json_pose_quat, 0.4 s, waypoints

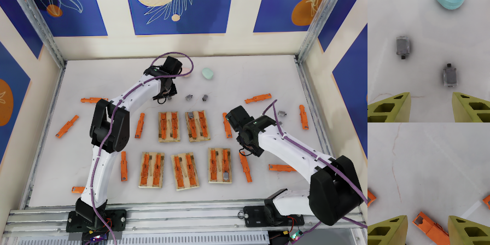R 240 -257 89, 33 -29 -90, -68 -73 -1, 36. L 500 83 74, 49 11 -87, 26 -97 2, 35. Camera -178 -4 954, 51 0 -86, -3 -100 -2
{"right": {"position": [0.240, -0.257, 0.089], "rotation": [0.077, 0.907, -0.357, 0.211], "gripper": 0.036}, "left": {"position": [0.500, 0.083, 0.074], "rotation": [0.023, -0.957, -0.130, -0.257], "gripper": 0.035}}

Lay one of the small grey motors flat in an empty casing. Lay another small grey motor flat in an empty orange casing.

{"right": {"position": [0.348, -0.349, 0.096], "rotation": [0.130, 0.760, -0.611, 0.178]}, "left": {"position": [0.546, 0.137, 0.055], "rotation": [0.031, -0.958, -0.126, -0.256], "gripper": 0.036}}
